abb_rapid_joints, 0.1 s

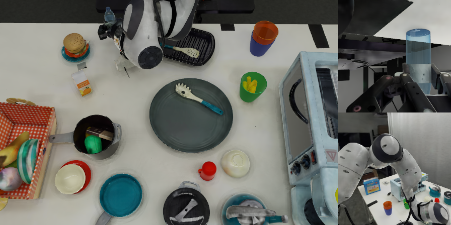R joints 22 46 -34 -122 -16 110 152, 300 -224 62, -78 -44 -44, 48 -88 3, 33. Camera 1029 -25 826, -45 0 -89, 0 100 0
MoveAbsJ [22.4,45.7,-33.7,-121.6,-15.8,110.5,151.7], vmax, fine, tool0;
g_MoveTo 33.3;

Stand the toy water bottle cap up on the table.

MoveAbsJ [21.7,47.1,-33.1,-118.7,-15.2,109.3,150.7], vmax, fine, tool0;
g_MoveTo 0.0;
